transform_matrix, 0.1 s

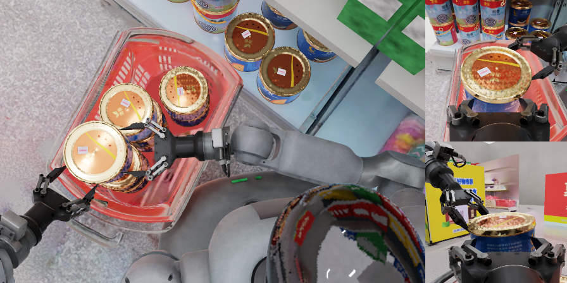R 268 302 286, 5 100 -4, 100 -5 0, 95. L 220 391 290, 59 -44 -67, -59 -80 1, 80. Camera 101 113 1327, 16 -2 -99, -11 -99 0
right matrix: 0.006 0.999 0.050 0.268 0.043 -0.051 0.998 0.302 0.999 -0.003 -0.043 0.286; gripper: 0.095
left matrix: 0.545 -0.594 0.591 0.220 -0.394 -0.804 -0.445 0.391 0.740 0.009 -0.673 0.290; gripper: 0.080

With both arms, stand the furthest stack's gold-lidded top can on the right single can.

right matrix: 0.002 0.999 0.034 0.285 -0.062 -0.034 0.998 0.267 0.998 -0.004 0.062 0.305; gripper: 0.091
left matrix: 0.500 -0.630 0.594 0.249 -0.400 -0.777 -0.487 0.337 0.768 0.006 -0.640 0.312; gripper: 0.077
